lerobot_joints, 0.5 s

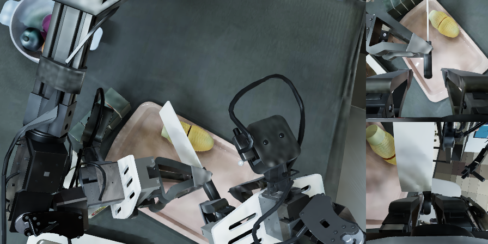R joints -8 45 -15 55 107 134, -120 -49 95, -84 -44 -33, -26 -22 94, 14. L joints -28 41 -32 33 88 -67, -149 -28 109, 53 -19 -83, -73 -60 -33, 38. Camera -107 23 717, 4 -22 -97, -97 -24 1
{"right_j1.pos": -8.0, "right_j2.pos": 44.7, "right_j3.pos": -15.5, "right_j4.pos": 54.7, "right_j5.pos": 107.4, "right_j6.pos": 133.8, "right_grip.pos": 21, "left_j1.pos": -28.1, "left_j2.pos": 40.8, "left_j3.pos": -31.7, "left_j4.pos": 32.6, "left_j5.pos": 88.1, "left_j6.pos": -67.2, "left_grip.pos": 59}

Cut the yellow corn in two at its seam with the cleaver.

{"right_j1.pos": -8.0, "right_j2.pos": 44.7, "right_j3.pos": -15.5, "right_j4.pos": 54.7, "right_j5.pos": 107.4, "right_j6.pos": 133.8, "right_grip.pos": 0, "left_j1.pos": -27.4, "left_j2.pos": 41.0, "left_j3.pos": -29.2, "left_j4.pos": 32.8, "left_j5.pos": 86.0, "left_j6.pos": -67.9, "left_grip.pos": 58}
